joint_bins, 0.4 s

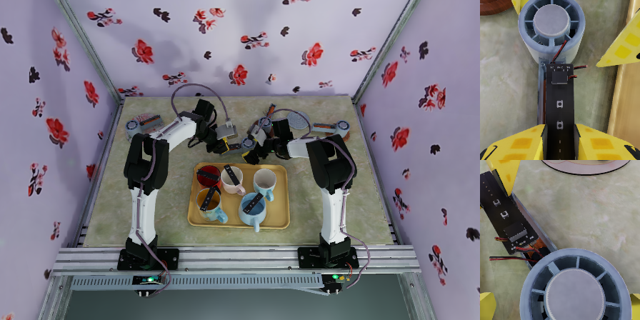R joints 19 123 69 8 -38 -30, 438 -48 38, 32 76 -57, 91 -42 -4, 93. L joints -21 124 95 -40 30 52, 424 49 68, 10 -57 -81, -98 -19 2, 19. Camera -168 2 960, 51 -1 -86, -1 -100 1

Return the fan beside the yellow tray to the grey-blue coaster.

128 128 129 126 128 127 255 128 128 129 127 127 127 0
